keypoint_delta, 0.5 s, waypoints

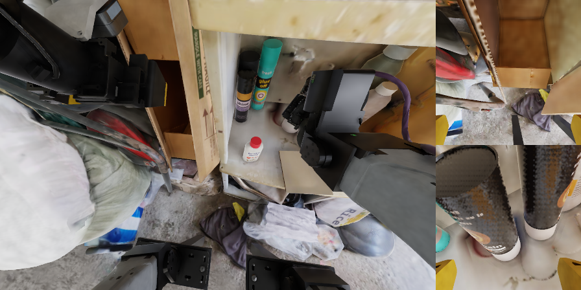R 237 298 251, 47 52 71, 77 16 -62, 75. L -158 152 182, 6 89 46, 99 -1 -11, 93. Camera 454, -5 87 49, 100 6 0

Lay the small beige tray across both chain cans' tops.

R585510389382511481340588500 L500500500
